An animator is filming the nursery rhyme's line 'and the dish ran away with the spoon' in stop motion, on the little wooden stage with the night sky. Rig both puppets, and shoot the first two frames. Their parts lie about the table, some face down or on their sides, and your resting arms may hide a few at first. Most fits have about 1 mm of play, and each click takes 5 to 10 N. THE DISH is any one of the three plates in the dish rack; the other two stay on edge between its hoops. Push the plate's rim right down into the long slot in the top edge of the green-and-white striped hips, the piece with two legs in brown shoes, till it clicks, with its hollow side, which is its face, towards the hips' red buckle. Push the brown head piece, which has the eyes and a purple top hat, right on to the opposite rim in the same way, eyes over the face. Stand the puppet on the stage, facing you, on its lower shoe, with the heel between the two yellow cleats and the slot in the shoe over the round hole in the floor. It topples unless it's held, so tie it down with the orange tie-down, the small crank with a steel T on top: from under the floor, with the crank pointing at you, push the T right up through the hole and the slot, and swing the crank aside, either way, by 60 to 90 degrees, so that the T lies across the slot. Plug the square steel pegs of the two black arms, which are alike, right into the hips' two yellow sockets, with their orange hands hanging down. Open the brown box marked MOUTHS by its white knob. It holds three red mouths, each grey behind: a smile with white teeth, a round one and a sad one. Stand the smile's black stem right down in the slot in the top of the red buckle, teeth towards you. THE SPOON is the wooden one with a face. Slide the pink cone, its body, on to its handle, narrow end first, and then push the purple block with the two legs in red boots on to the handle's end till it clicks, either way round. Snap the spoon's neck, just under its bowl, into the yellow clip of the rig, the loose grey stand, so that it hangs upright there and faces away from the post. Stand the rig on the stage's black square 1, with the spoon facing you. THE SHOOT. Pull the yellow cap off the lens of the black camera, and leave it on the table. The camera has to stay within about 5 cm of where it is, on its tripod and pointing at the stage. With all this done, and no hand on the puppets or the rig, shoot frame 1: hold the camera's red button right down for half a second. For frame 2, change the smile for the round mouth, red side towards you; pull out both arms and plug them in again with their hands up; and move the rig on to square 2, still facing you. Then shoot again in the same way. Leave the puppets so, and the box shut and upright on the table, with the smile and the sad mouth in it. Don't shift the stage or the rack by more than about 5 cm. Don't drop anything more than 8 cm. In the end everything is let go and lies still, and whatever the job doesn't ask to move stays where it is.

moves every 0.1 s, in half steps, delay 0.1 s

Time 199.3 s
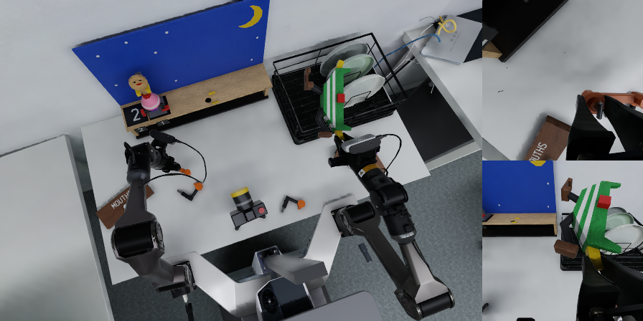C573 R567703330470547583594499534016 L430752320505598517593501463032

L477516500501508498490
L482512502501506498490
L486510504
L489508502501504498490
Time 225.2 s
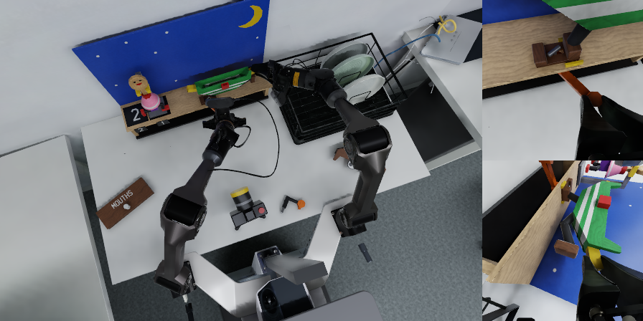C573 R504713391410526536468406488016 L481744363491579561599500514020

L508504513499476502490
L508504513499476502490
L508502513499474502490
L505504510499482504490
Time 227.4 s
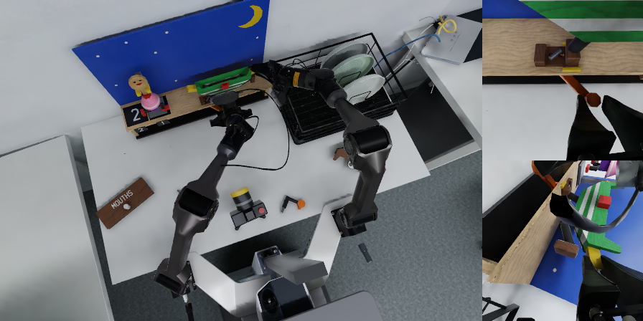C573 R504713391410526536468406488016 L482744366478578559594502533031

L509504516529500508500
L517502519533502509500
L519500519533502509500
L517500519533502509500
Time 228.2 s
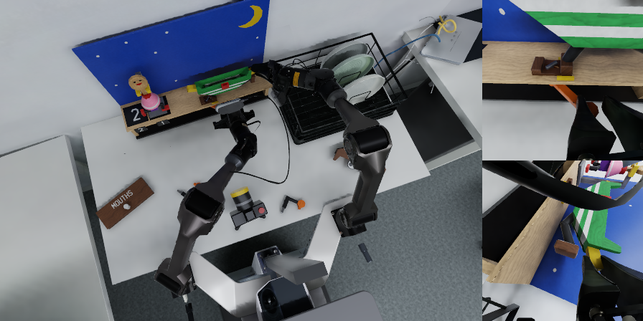C573 R504713391410526536468406488016 L484744372470550581594501534031

L511508517518502508500
L508508513511500506500
L504508512504500506500
L505506515503500503500
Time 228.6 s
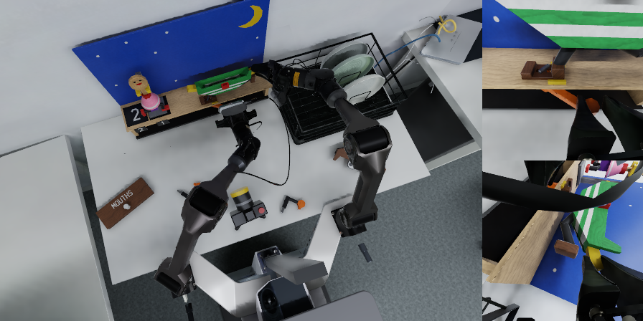C573 R504713391410526536468406488016 L485745375470543585594500533031

L504502514
L503504510
L500506506
L499506504
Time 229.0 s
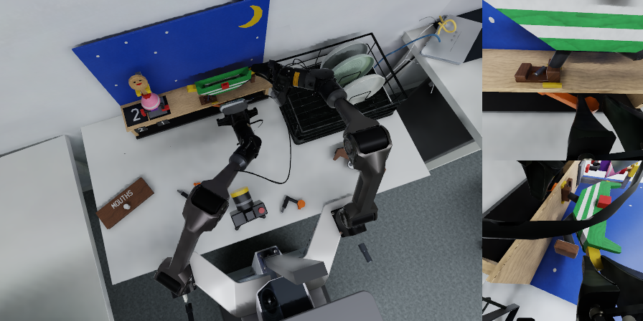C573 R504713391410526536468406488016 L486744376470542586594499533031

L497508501
L497508501
L497508501
L497506501
hold
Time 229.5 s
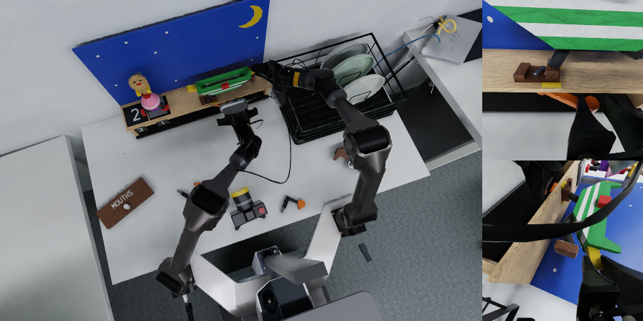C573 R504713391410526536468406488016 L486745376470542586594500533031

hold
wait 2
L505502487
L509500475
L508500477
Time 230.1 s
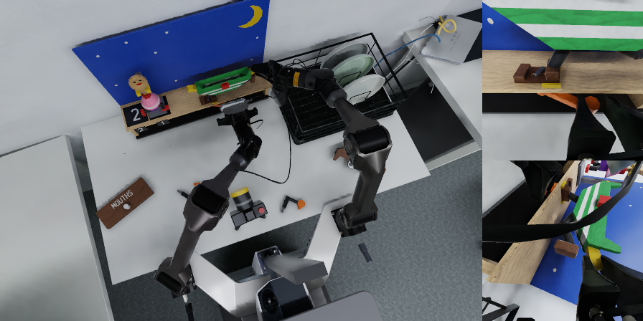C573 R504713391410526536468406488016 L486745376469541586594502533031

L509508480
L510514482
L509512486
L506504496
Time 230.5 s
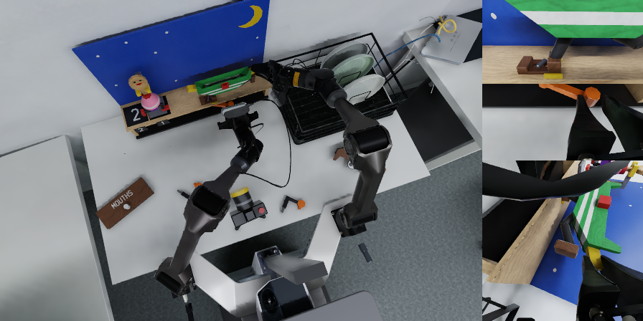C573 R504713391410526536468406488016 L487747373469542585594502533031

L502498505
L500496511
L499494515
L498494516
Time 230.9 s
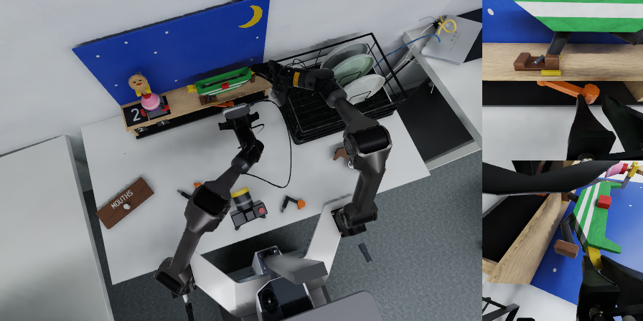C573 R504713391410526536468406488016 L487747374469541586594502533031

L496496518
L496498511
L498498506
hold
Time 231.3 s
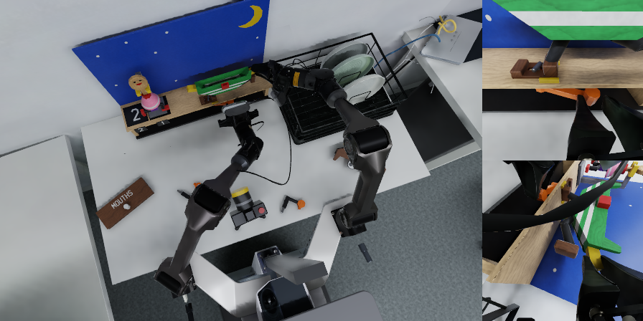C573 R504713391410526536468406488016 L486747376469541586594503533031

hold
L504500501
L504500501
hold
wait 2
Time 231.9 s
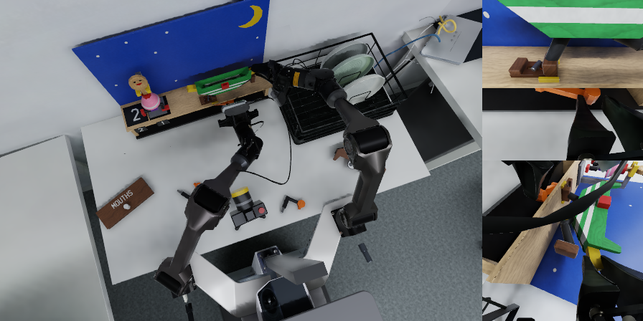C573 R504713391410526536468406488016 L487747376469542586594501533031

hold
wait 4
R500500500500500500518 L506498483498500499500
R500500500500500500518 L513498464496498499500
R526494492500500500514 L510488446
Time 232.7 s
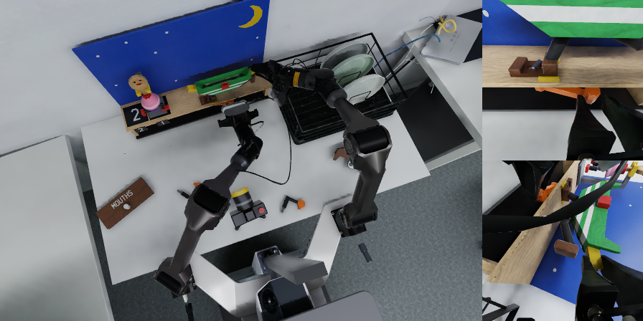C573 R505713391410526536469406488025 L487747376470542585594501533031

R549488481 L510478434
R562478486499508502500 L493458436497494501500
R561470496501514503500 L474442442497492501500
R556468505501518504500 L459434448497492503500
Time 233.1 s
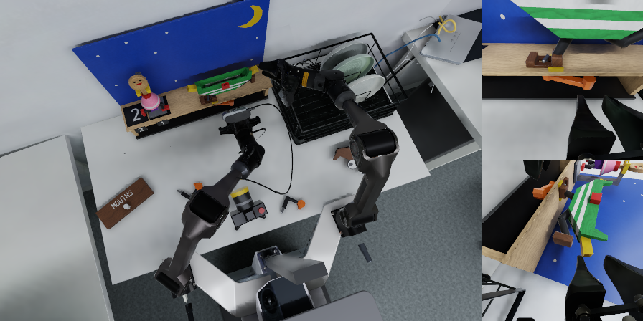C573 R512710390411524539470405491032 L488742367470544584594501533031

R534478506501512503500 L467454461496494505500
R535478514501518504500 L460462463494494504500
R539474522498524506500 L448464461492492506500
R550466528497530509500 L438460453490492505500
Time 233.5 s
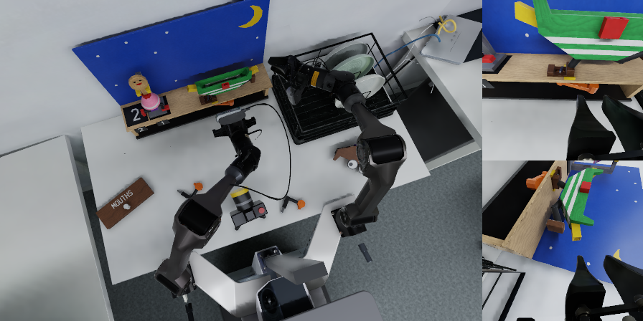C573 R520703392414520548474404493032 L482732360468546583593501536031

R539474522498522506500 L449470465494492504500
R541476521498522506500 L445472464492492504500
R545478522497526508500 L439474457490492503500
R553472525497530509500 L431470450488492504500
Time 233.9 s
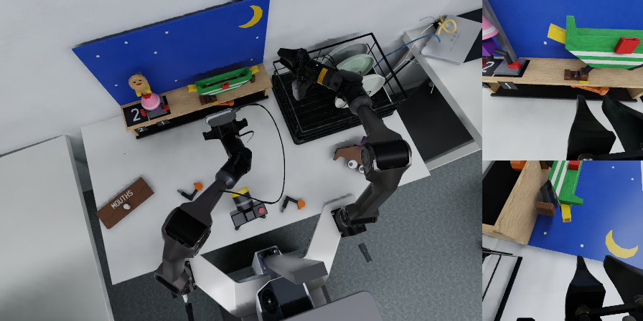C573 R525698395419516557478403496032 L475726355465548581592503538031

R540480520498524506500 L447478464490494503500
R542480519497524508500 L447482463490494503500
R549482517495526507500 L442482454489494502500
R559478520495530509500 L433480445487494500500
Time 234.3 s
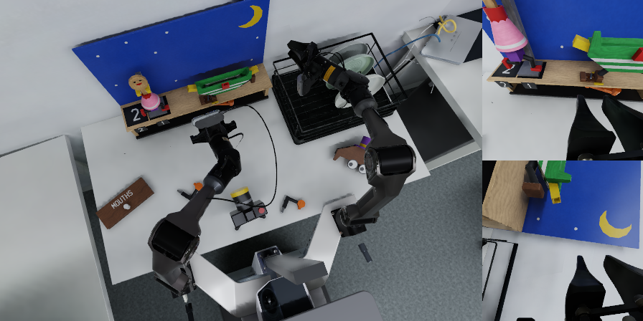C573 R532693399427512567484401500032 L467721350463551577591505541031

R545484516495522507500 L449486459491496501500
R548484515495522507500 L451488458491496501500
R552486514495524509500 L449490452489498500500
R562482515494528511500 L440486443488498498500
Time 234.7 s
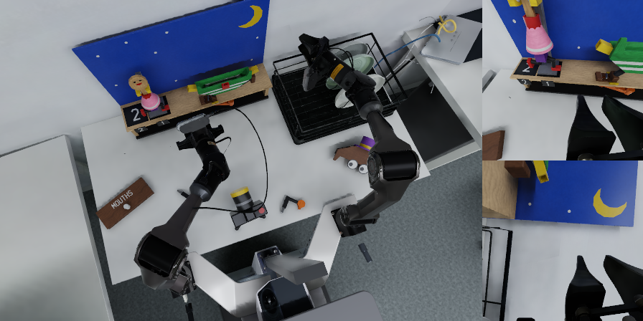C573 R540689401436510576490401504032 L457717342461555574590506544031

R547488510495522507500 L456492457490498499500
R548490508495522509500 L459492454491500497500
R552492508495524509500 L455494446491500497500
R562488509492528512500 L446492437489500496500
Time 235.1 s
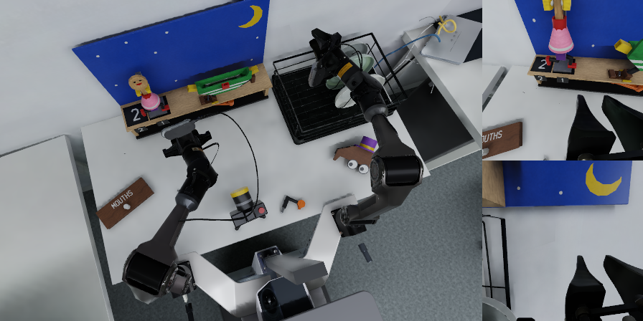C573 R550685403447507584498400507032 L448713333460559570589506545031

R549492506494522506500 L461496455492500499500
R549494505493522508500 L464498451492502497500
R552496501492524510500 L463498443493502495500
R563496503492528512500 L456496432493502495500
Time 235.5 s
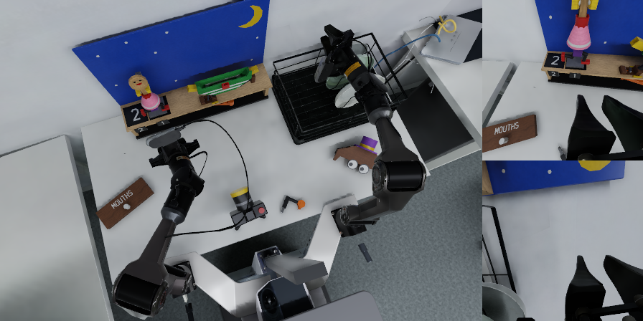C573 R557683404456506590505401509032 L441711326461562568589506546031

R548498502493520508500 L469498449495502496500
R549500500493520508500 L472500448495504496500
R554502498492522510500 L472500439498506495500
R563502497492526512500 L466498427498506495500
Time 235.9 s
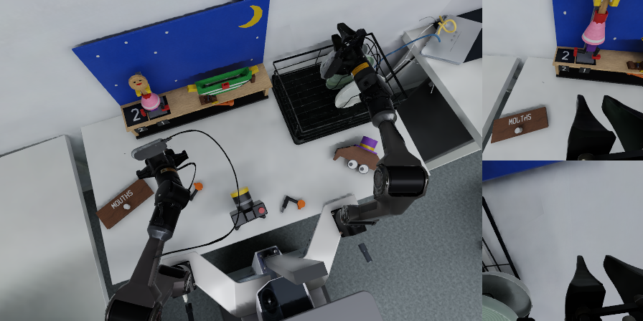C573 R566681405467506594513402511032 L435709316463564567589504546031

R547502498493520508500 L479502446497506497500
R548506496491520507500 L483502445501506498500
R551508494490520509500 L484502437503506497500
R560508491489524513500 L478498423505506498500
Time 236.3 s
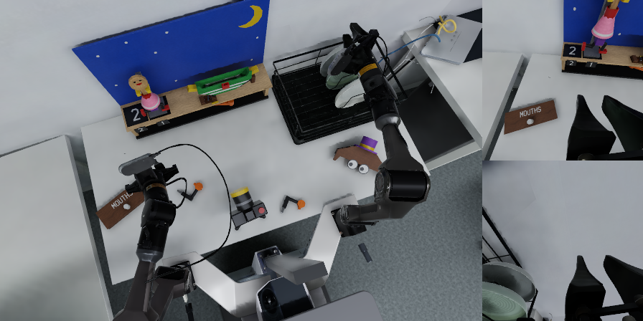C573 R575680404479508598523403513032 L429708304465565568590502544031

R545508492490518509500 L486500444503506499500
R546510491490520511500 L492498444508508501500
R549514487489522513500 L495498437514508503500
R556514486488524515500 L494496426518508504500
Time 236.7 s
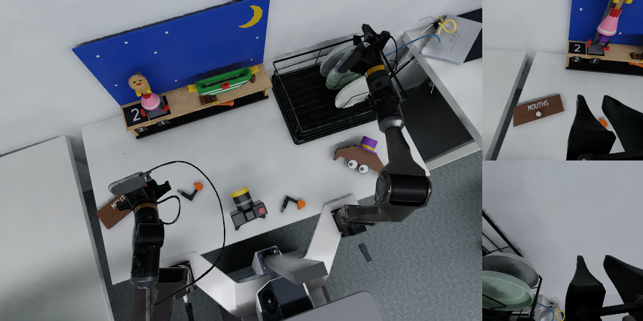C573 R582681403489510599531406513032 L427706295467562571591500542031

R559518483486524516500 L497492429520508509500
R555520481486522516500 L502492439521508514500
R548520483487520514500 L505492451520506515500
R537518485490516511500 L504492463517504512500
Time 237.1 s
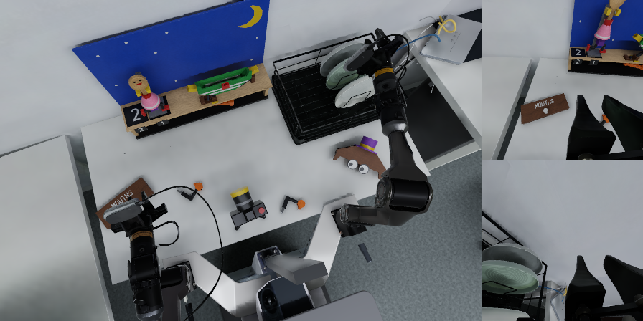C573 R593682400502516599544412514032 L426704281466550580592501539031

R530516487490514509500 L504498482511502506500
R525516488493512508500 L501502496
R521516488492510506500 L501504503
R519516488492508506500 L501504504
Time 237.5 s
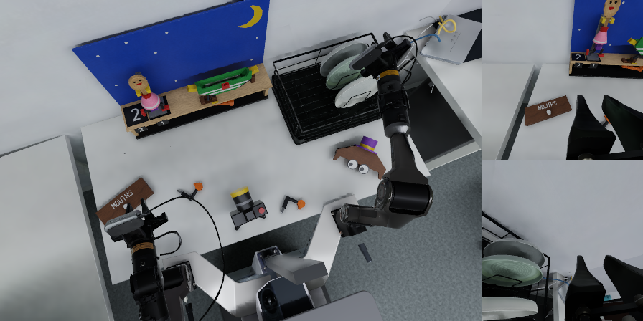C573 R597684398508520598552416513032 L426703279464546582592502539031

R517514489492508504500 L503504503
R517512489494506504500 L503504503
R516512491494506504500 L501504503
R512512491495506502500
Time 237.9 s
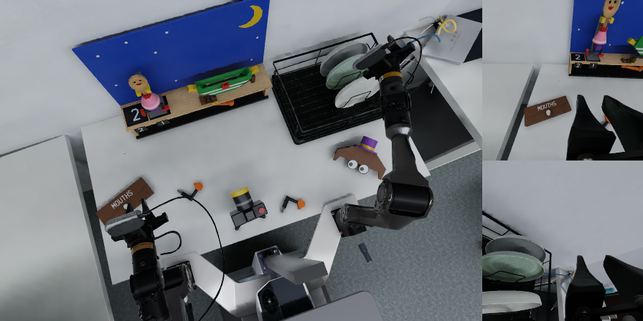C573 R600685397511522597556418512032 L426703279465545582592502538031

R506510494496504501500
R501508496
R501506498
R499506497496500494500
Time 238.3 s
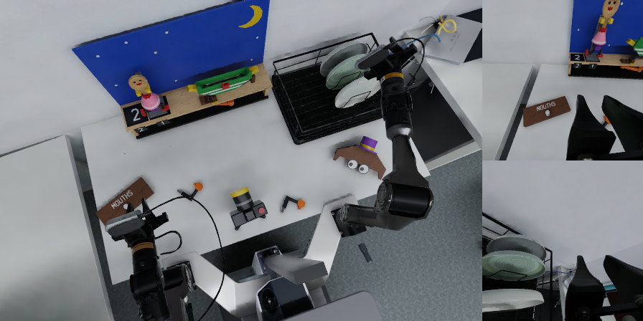C573 R601685397512523597559420512032 L426703279465545582592501538031

R499506497496500494500
R499506497
hold
hold
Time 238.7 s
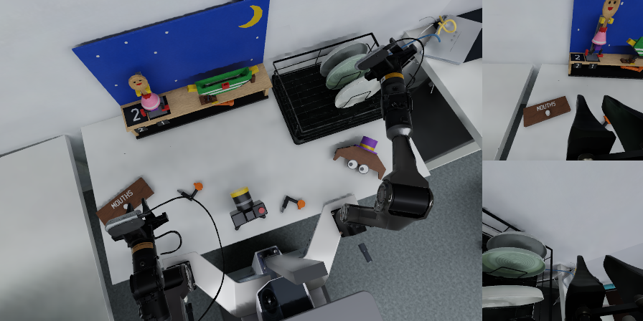C573 R601686396513524596557419513032 L426703279465545582592501538031

hold
hold
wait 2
R517516489493510513500
R538530475486520523500
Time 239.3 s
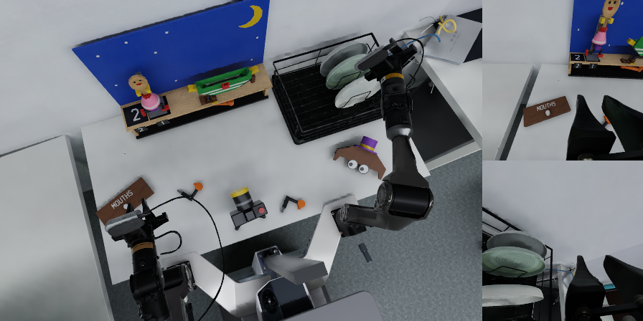C573 R601686396513525596558419513032 L426703279465545582592501538031

R550544465482526534500
R556548460480530540500
R548550460479530541500
R540552459480528544500
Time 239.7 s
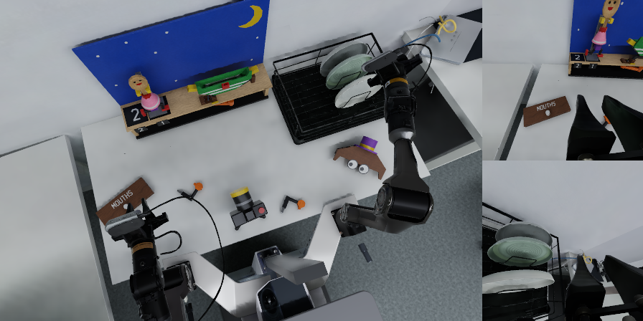C573 R608693390521539590573433512032 L426703279465545582592501538031

R530552457480526544500
R525554458480524544500
R516554461482522547500
R509554463482520547500
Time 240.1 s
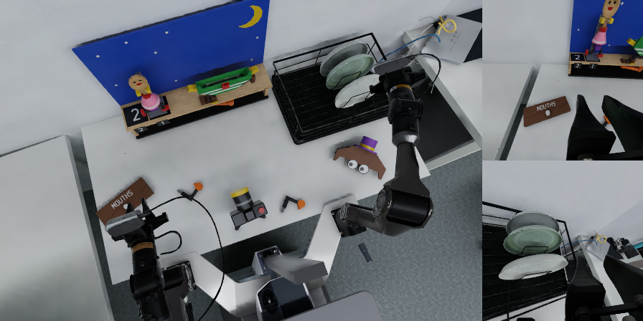C573 R612701384522552583587451508032 L426703279465545582592501538031

R500552464482516547500
R493550466483516547500
R488546468483514547500
R483544471485514548500
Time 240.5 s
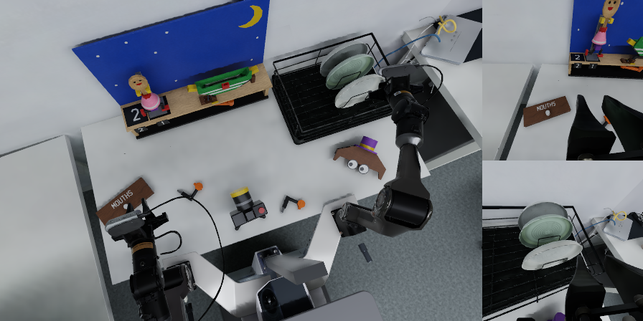C573 R611709378514565575597476502032 L426703279465545582592501538031

R477540475487512549500
R472538477487510549500
R468534482489508549500
R467530484488508551500
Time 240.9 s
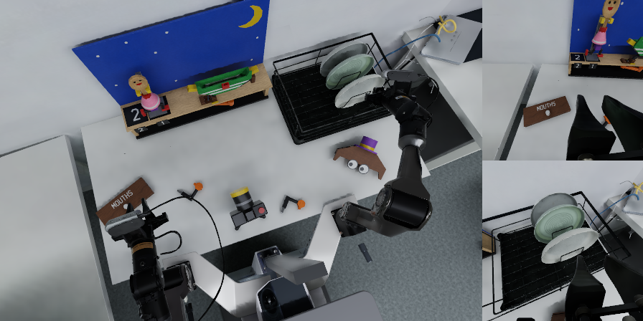C573 R606714374500571570600503496032 L426703279465545582592501538031

R467528491490508552500
R468528495492508552500
R468524500495508551500
R471518503495510551500
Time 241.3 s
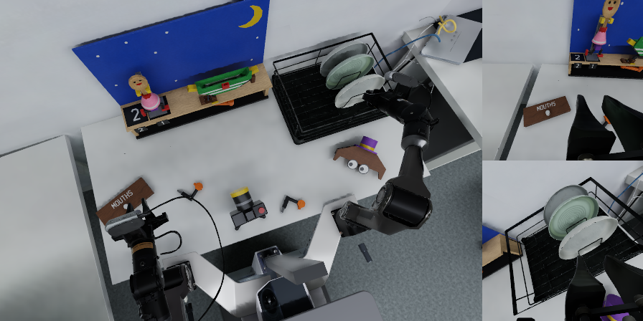C573 R600717372483572568595531491032 L426703279465545582592501538031

R474512508497510552500
R479510512499510552500
R487508508500508536500
R492508510501508534500
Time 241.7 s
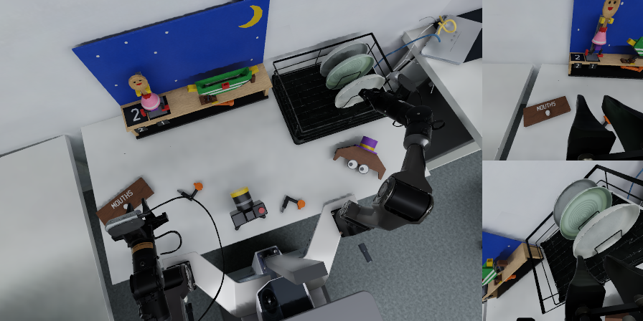C573 R595718373469565569582555485032 L426703279465545582592501538031

R495506513503510535500
R498506512500508530500
R504506514502510530500
R505504515502512530500
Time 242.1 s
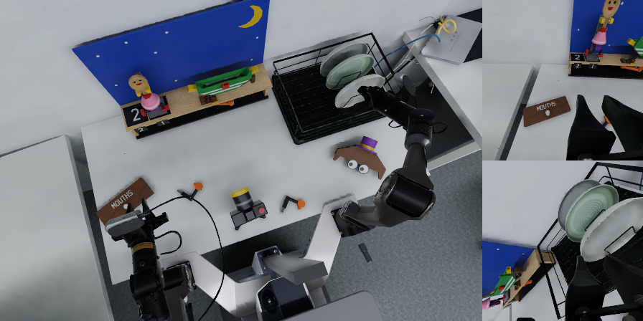C573 R594717375462557573569570482032 L426703279465545582592501538031

R507506515503512533500
R507506511501508522500
R504506506500504513500
R504506501
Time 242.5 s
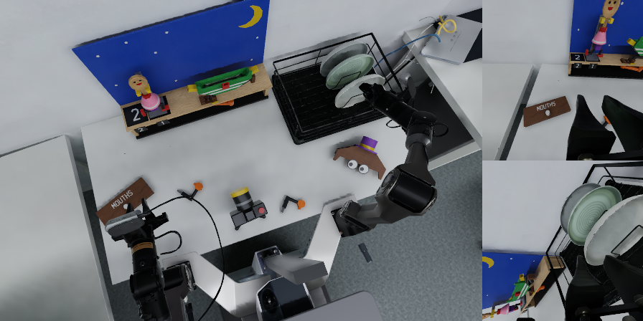C573 R595717377460551576559578479032 L426703279465545582592501538031

R503508499
R503508499
R503508499
R503508499
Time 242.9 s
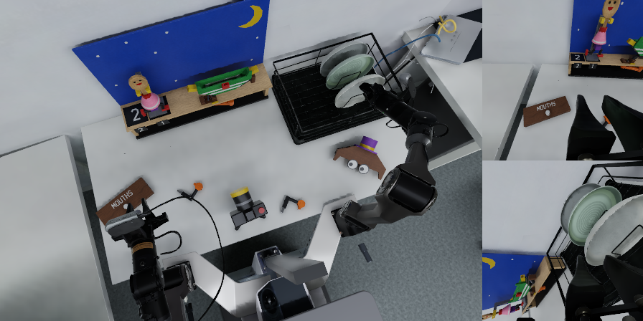C573 R595718377459551576558579479032 L426703279465545582592501538031

R502506501
hold
hold
hold
